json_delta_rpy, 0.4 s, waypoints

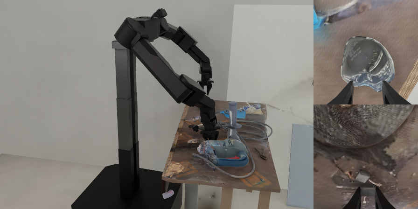R 530 -109 14, 20 -7 -98, 37 93 1, 16. L 398 444 117, 6 -13 -99, -91 -42 0, 33. Base. Camera 698 -1629 792, -28 90 -34, 95 30 0

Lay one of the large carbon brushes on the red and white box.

{"right": {"position": {"x": -2.5, "y": -0.6, "z": 2.0}, "rotation": {"roll": -0.2, "pitch": 0.0, "yaw": 0.0}, "grip": 0.12}, "left": {"position": {"x": 0.6, "y": 0.0, "z": -0.1}, "rotation": {"roll": 0.3, "pitch": 0.2, "yaw": -0.2}, "grip": 0.34}}
